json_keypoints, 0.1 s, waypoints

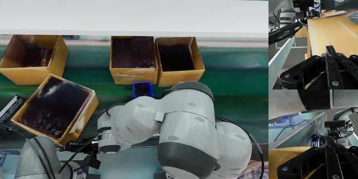R 114 312 142, -9 98 -20, 10 21 97, 0. L 209 563 139, -13 -99 -11, 1 11 -99, 0. Camera -8 -11 942, 50 -4 -87, -2 -100 3
{"right": {"points": [125.4, 194.6, 165.6, 113.2, 309.7, 132.3, 115.1, 313.8, 151.8]}, "left": {"points": [224.5, 681.1, 151.8, 209.4, 563.9, 128.8, 209.1, 561.7, 149.0]}}

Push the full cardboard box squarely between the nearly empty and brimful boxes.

{"right": {"points": [123.1, 218.9, 163.0, 109.5, 334.4, 131.9, 111.3, 338.2, 151.8]}, "left": {"points": [224.8, 681.3, 151.6, 209.7, 564.0, 129.0, 209.5, 561.9, 148.9]}}
